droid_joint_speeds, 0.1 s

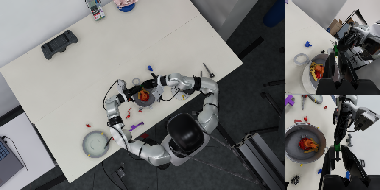R joints -58 -53 34 -20 4 17 46, 327 -4 186, 42 76 -49, 65 13 75, 14. L joints -72 42 -39 37 -65 47 -70, 332 18 181, -3 -99 -14, -75 -7 66, 7. Camera 76 163 1440, 17 -10 -98, -56 -83 -1

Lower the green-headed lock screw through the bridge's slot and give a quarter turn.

[0.00, 0.00, 0.00, 0.00, 0.00, 0.00, 0.00, 1.00, 0.01, 0.00, 0.01, -0.01, 0.00, 0.00, 0.01, 1.00]
